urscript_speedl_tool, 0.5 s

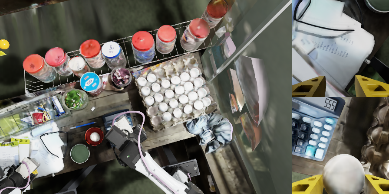R -50 1048 -107, 3 97 23, 79 -16 60, 40. L -501 1069 -269, 18 96 19, 75 -1 -66, 30. Camera 1235, 0 100 5, 100 0 0

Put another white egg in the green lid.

speedl(in_tool([0.019, -0.123, 0.021, 0.10, 0.06, -0.20]), a=5) # right
rq_move(157) # right
speedl(in_tool([0.000, 0.000, 0.000, 0.00, 0.00, 0.00]), a=5) # left
rq_move(173) # left
